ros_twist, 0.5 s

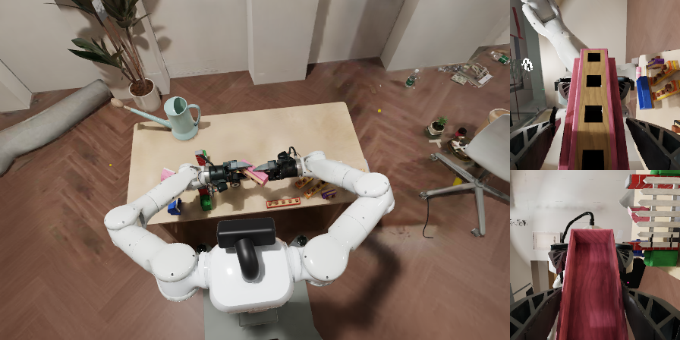R 394 -46 249, -6 100 0, 1 0 -100, 52. L 419 -12 250, 6 -100 0, 1 0 -100, 68. Camera -138 -21 1304, 46 -1 -89, -6 -100 -2

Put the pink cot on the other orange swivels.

right_twist: {linear: {x: -0.001, y: 0.000, z: 0.000}, angular: {x: 0.00, y: 0.00, z: 0.00}}
right_gripper: {position: 0.011}
left_twist: {linear: {x: -0.003, y: 0.056, z: 0.001}, angular: {x: 0.00, y: 0.00, z: 0.00}}
left_gripper: {position: 0.069}
